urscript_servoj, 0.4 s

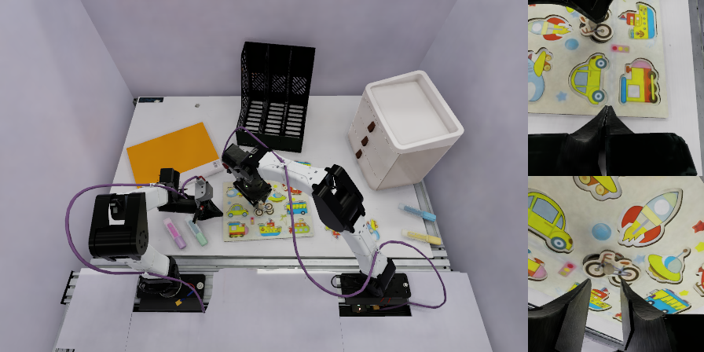R joints 53 128 107 -60 0 8, 262 45 47, 9 11 -99, 70 -72 -2, 29. L joints 2 90 35 -31 69 78, 222 169 49, 6 -93 -36, -98 -12 13, 0. Camera -169 9 957, 51 2 -86, 0 -100 -2
servoj([0.9251, 2.2399, 1.8748, -1.0503, 0.0027, 0.1460]) # right
rq_move(164) # right
servoj([0.0407, 1.5729, 0.6189, -0.5388, 1.1973, 1.3533]) # left
rq_move(255) # left

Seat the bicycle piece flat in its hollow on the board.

servoj([0.9292, 2.2494, 1.8842, -1.0646, 0.0112, 0.1389]) # right
rq_move(165) # right
servoj([0.0373, 1.5768, 0.6310, -0.5598, 1.2170, 1.3577]) # left
